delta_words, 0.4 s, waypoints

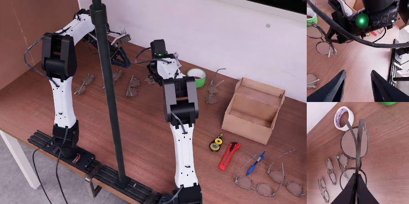R 21 872 1001, -4 79 61, 58 52 -63, 4. L -106 763 951, 77 57 -30, -3 -44 -90, 39. Camera 1021, 0 72 70, 100 0 0

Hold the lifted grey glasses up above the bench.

R right 7 up 50 near 45 tipaway 8 ccw 1 tipleft 7 close 4 L right 16 up 3 near 27 tipnear 11 ccw 6 tipleft 5 close 9
